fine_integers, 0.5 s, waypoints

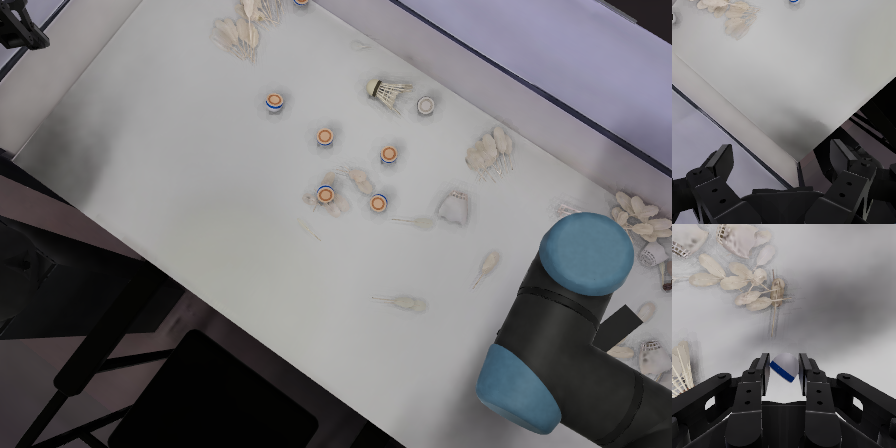R 400 -285 87, -9 -25 -96, -95 31 1, 26. L 329 391 305, -1 1 -100, -67 -74 0, 85. Camera 244 -69 865, 14 10 -99, 58 -81 0
39987,-28524,8665,17143,-23569,2235,2581,32921,39139,30549,-29228,11325,227,8495

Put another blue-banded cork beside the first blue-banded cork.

40297,-25501,11395,17172,-23619,2258,0,32917,39142,30542,-29228,11325,230,8494
